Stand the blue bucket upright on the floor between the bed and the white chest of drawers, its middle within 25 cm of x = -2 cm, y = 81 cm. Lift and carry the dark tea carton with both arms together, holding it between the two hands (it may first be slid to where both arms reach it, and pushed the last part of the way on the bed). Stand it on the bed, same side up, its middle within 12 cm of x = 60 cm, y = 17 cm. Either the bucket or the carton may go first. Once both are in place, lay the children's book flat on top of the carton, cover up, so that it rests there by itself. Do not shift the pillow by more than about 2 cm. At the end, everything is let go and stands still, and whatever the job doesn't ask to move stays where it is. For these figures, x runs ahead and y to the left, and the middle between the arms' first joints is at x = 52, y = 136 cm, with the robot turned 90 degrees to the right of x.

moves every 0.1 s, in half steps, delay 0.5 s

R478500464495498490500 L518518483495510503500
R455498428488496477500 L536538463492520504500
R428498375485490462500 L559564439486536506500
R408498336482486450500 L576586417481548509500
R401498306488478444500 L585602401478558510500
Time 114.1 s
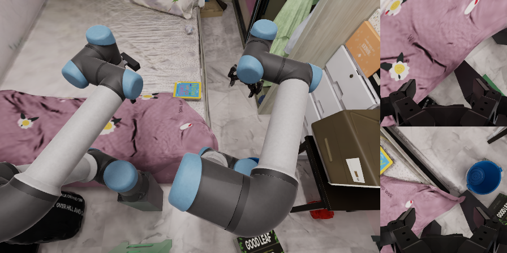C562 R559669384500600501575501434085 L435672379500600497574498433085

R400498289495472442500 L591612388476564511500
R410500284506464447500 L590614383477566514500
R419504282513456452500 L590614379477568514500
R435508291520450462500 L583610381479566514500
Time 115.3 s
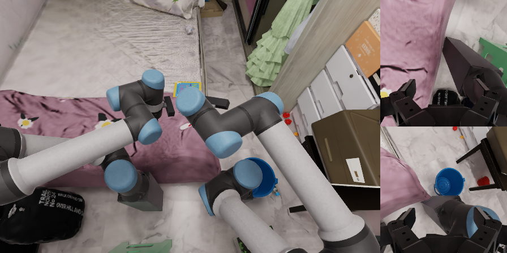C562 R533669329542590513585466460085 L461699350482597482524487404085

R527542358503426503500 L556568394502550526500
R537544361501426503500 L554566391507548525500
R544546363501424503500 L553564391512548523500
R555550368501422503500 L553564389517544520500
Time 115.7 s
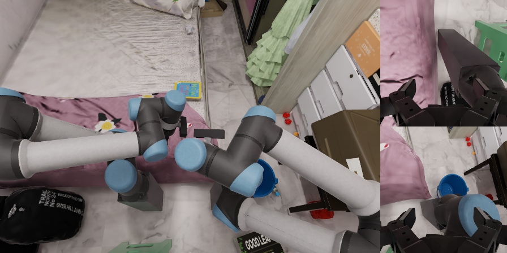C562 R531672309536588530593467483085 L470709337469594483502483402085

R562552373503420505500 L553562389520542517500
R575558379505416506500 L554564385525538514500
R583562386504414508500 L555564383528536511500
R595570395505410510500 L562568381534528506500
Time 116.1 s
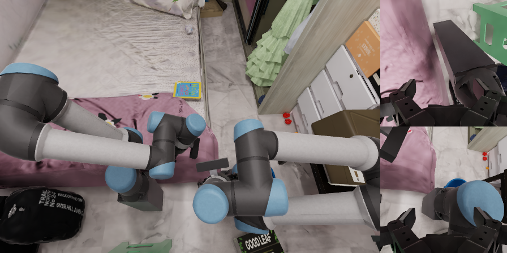C562 R533676291524588541594469511085 L478717324457590491483482403085

R605576405505408512500 L567570378537522501500
R615586420507404513500 L576576375542512494500
R623594433508400515500 L584582371545504489500
R631608457512396516500 L594592366548496481500
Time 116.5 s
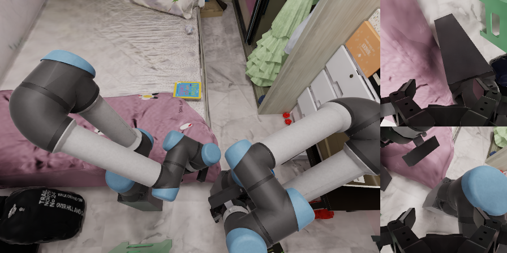C562 R539682275507588547586471542085 L485724310451587506467488406085

R637620477515390519500 L601600362551488476500
R638638501519386520500 L613614357551480470500
R639650518523384522500 L621624353551474463500
R634664527527388521500 L629636352549470457500
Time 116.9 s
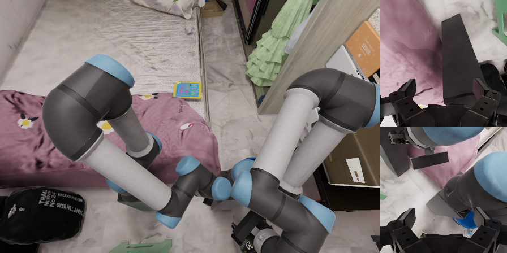C562 R551690263484587547566473571085 L493732296451584524458501409085

R631674530531392520500 L633642353546468452500
R621686527530402520500 L637650354542466446500
R615696521528410519500 L637654356537464442500
R606706516520418517500 L638656358531464440500
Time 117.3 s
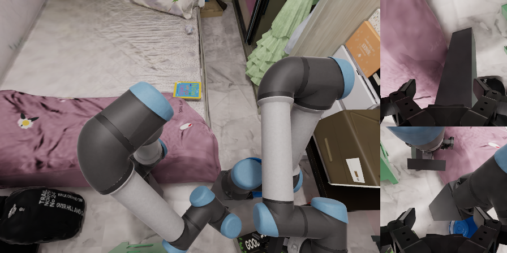C562 R567704258459582539530472591085 L506743279457582539463524410085

R596714513513424512500 L638658358527464439500
R585722509506430508500 L637660360521464438500
R575726508499436502500 L637662362518464434500
R567728508495442496500 L635664362514466433500
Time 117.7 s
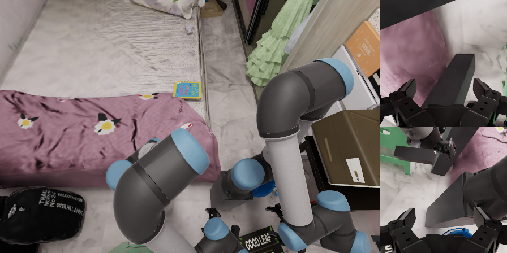C562 R583724260438574524490462592085 L522760261467580550482546413085

R558728508490448493500 L635664362510466432500
R555726504485452487500 L635664362504466432500
R554726502483456482500 L634664363500466431500
R557724497480460477500 L632664363495466429500
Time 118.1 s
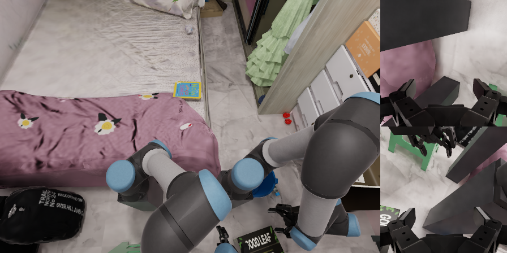C562 R596749260429570506464456582085 L539778244480581555508558419085

R561724492477462472500 L632666363493468429500
R571724480475466467500 L630664364486468429500
R580724470473468465500 L627662366483468428500
R591712457476474463500 L615648377479470433500
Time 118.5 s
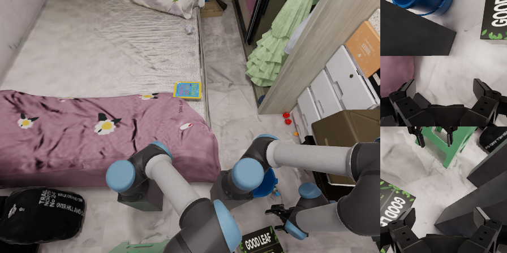C562 R604777260432572488445460574085 L556797227495582557536555424085

R599700445478480464500 L604634388478470437500
R596674440480486469500 L585614407477474445500
R591652436484492472500 L570596421479478452500
R565608451489494480500 L548568448485484466500
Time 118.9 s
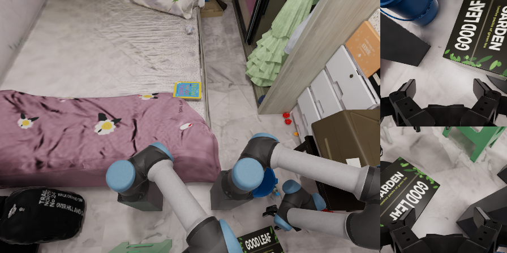C562 R613804258444577471430474567085 L573816210512583555560538430085

R541570469493498487500 L528546469490490478500
R522538484498498493500 L513528485495496488500
R508520494 L504516495
R503510499 L500512500
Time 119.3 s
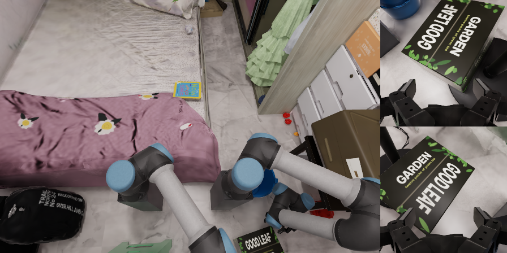C562 R625828252459581458422492562085 L586832195528582550576513436085

R498506499 L497508501
R497502501 L497506503
L497504503
hold
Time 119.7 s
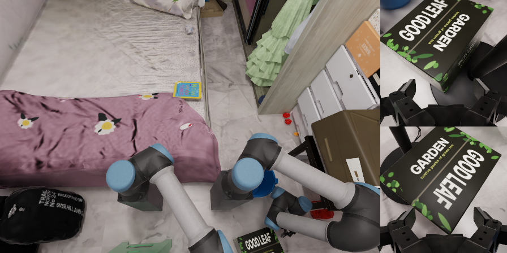C562 R631838247466582454420500560085 L591838190535581547580500439085

hold
hold
hold
hold
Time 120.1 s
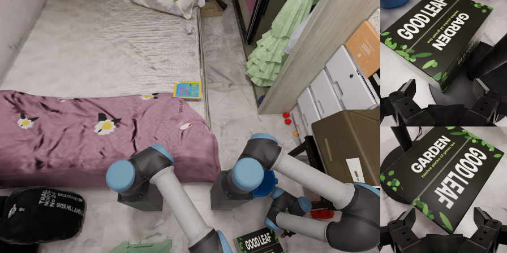C562 R632839247466582455420500560085 L591839190536581547580500439085

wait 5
R504514508503502499500 L505514512497500503500
R508530515505502497500 L509528526494502505500
R511546524508504494500 L511544539492502506500
R513558533509504492500 L512556550491504508500
R510560528506504494500 L510558543492504504500
R507558519504502493500 L506556533493502502500
R503556511 L504552522
R501554504 L502548513497500497500
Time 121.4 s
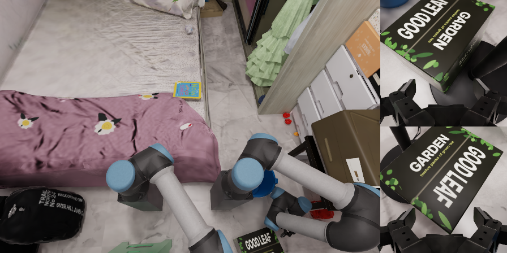C562 R632840248466583456420500561085 L591841191535582546579500439085

R499552502499500496500 L504546508
R498552499 L505544504
R498550499499500496500 L505544504497500495500
R496550499 L506544502
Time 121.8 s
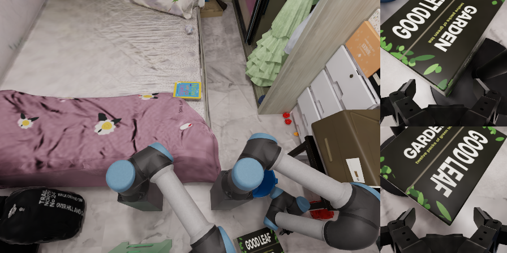C562 R633847250468585458421501562085 L593847196534584543578500438085

R496550499499500496500 L504544501497500495500
R497550497 L504542501497500495500
R497552497499500496500 L504542501497500495500
R497552497499500496500 L504542501497500495500
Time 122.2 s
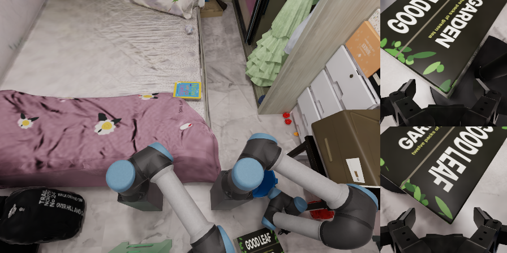C562 R634853251469586458422502562085 L593852197535584542578498438085

R496540499 L504532499
R496528499 L503524499
R497518501 L503514499
R497512501 L503508499
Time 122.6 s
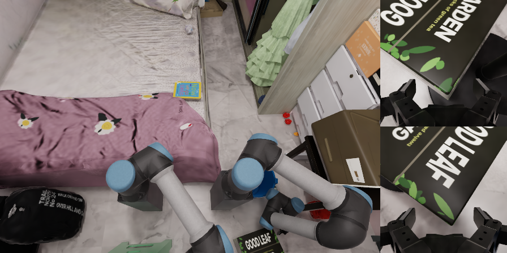C562 R634858250471586458422504562085 L593857197536584541578497438085

R497508501 L500506500
R497506501 L500504500
R497504501
R497504501
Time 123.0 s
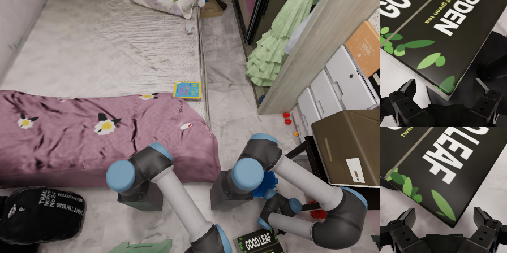C562 R634862250472586458422505562085 L593861197537584540578495438085

hold
hold
hold
hold
